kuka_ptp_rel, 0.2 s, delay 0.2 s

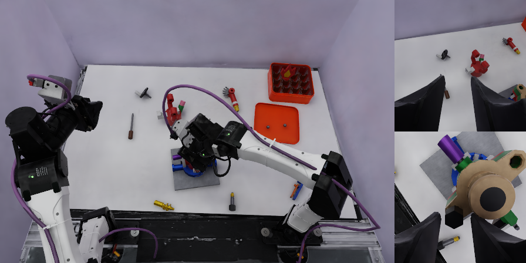R joints 56 92 78 -46 -3 -5, 201 9 163, 24 44 -86, 88 -47 0, 36. L joints 18 45 68 -31 36 -1, 258 286 401, 95 -30 -12, -29 -95 9, 32. Camera -166 15 965, 51 0 -86, 0 -100 0

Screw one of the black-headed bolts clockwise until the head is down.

R: PTP_REL {A1 -0.02, A2 0.00, A3 -0.05, A4 -0.09, A5 0.22, A6 -0.14}
R: GRIP(30.4)
L: GRIP(30.7)
